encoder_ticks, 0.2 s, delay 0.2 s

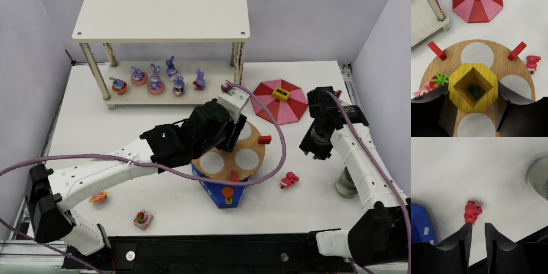R joints 7 76 69 -64 16 38, 260 -299 159, 35 -23 -91, -56 -83 0, 16. L joints -61 88 83 -24 -21 -11, 268 -59 266, 72 -53 -45, -60 -80 -1, 40. Camera -178 -6 942, 53 1 -85, 1 -100 -1
2131,2917,2837,1316,2227,2482,16,1355,3049,2990,1776,1805,1926,40

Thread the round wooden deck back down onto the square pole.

2131,2917,2837,1316,2227,2482,16,1355,3045,2990,1780,1803,1922,37
